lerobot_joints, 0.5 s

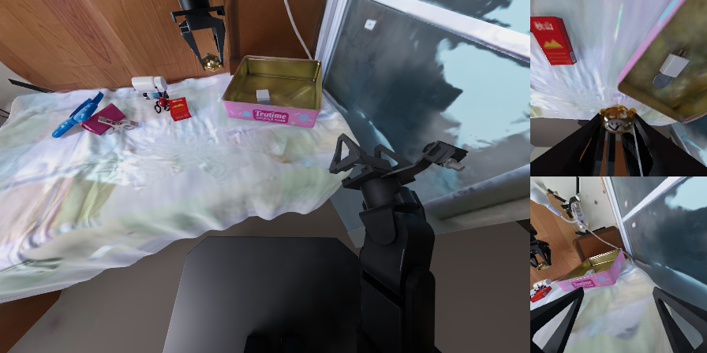R joints 18 -1 10 -143 -9 -15 31, 432 -175 92, 100 2 3, 3 -95 -32, 99. L joints 106 -22 -107 68 119 66 -89, 645 161 151, -17 -8 -98, 39 -92 1, 42. Torso joints 289. Base. Camera 216 24 326, 51 1 -86, 1 -100 0
{"right_j1.pos": 17.6, "right_j2.pos": -0.7, "right_j3.pos": 9.9, "right_j4.pos": -142.7, "right_j5.pos": -8.6, "right_j6.pos": -14.6, "right_j7.pos": 31.0, "right_grip.pos": 99, "left_j1.pos": 106.4, "left_j2.pos": -21.7, "left_j3.pos": -106.7, "left_j4.pos": 68.4, "left_j5.pos": 118.6, "left_j6.pos": 66.3, "left_j7.pos": -89.4, "left_grip.pos": 42, "t1.pos": 289.4, "forward.pos": 0.0, "left.pos": 0.0, "turn_left.pos": 0.0}

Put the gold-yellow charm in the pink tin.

{"right_j1.pos": 17.6, "right_j2.pos": -0.7, "right_j3.pos": 9.9, "right_j4.pos": -142.7, "right_j5.pos": -8.6, "right_j6.pos": -14.6, "right_j7.pos": 31.0, "right_grip.pos": 99, "left_j1.pos": 105.1, "left_j2.pos": -4.1, "left_j3.pos": -105.4, "left_j4.pos": 60.7, "left_j5.pos": 118.3, "left_j6.pos": 57.5, "left_j7.pos": -87.8, "left_grip.pos": 36, "t1.pos": 289.4, "forward.pos": 0.0, "left.pos": 0.0, "turn_left.pos": 0.0}
